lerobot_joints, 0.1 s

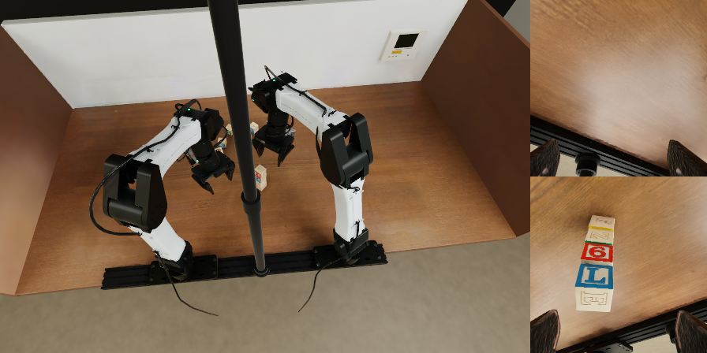R joints 28 112 103 -86 -14 65, 286 -41 168, -21 16 -96, -60 -80 0, 69. L joints -22 94 73 -78 13 -59, 223 120 141, -21 -17 -96, 62 -79 0, 70. Camera -196 8 865, 51 -3 -86, -9 -100 -1
{"right_j1.pos": 28.2, "right_j2.pos": 111.5, "right_j3.pos": 103.1, "right_j4.pos": -86.4, "right_j5.pos": -14.4, "right_j6.pos": 64.7, "right_grip.pos": 69, "left_j1.pos": -22.1, "left_j2.pos": 94.0, "left_j3.pos": 73.4, "left_j4.pos": -77.9, "left_j5.pos": 12.8, "left_j6.pos": -58.6, "left_grip.pos": 70}

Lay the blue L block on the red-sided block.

{"done": true}
